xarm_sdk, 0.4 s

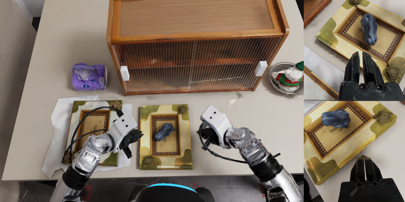R 296 -69 59, 32 62 -72, 88 -48 -2, 0. L 268 118 78, 48 -61 -63, -78 -62 1, 6. Camera 2 5 860, 44 10 -89, 11 -99 -6
right.set_servo_cartesian([296.3, -69.3, 58.6, -178.7, -44.3, 60.5])
right.set_gripper_position(0)
left.set_servo_cartesian([268.5, 118.4, 78.3, 179.1, -51.1, -50.8])
left.set_gripper_position(64)

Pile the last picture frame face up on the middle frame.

left.set_servo_cartesian([274.2, 146.2, 72.4, 179.4, -50.8, -55.1])
left.set_gripper_position(0)
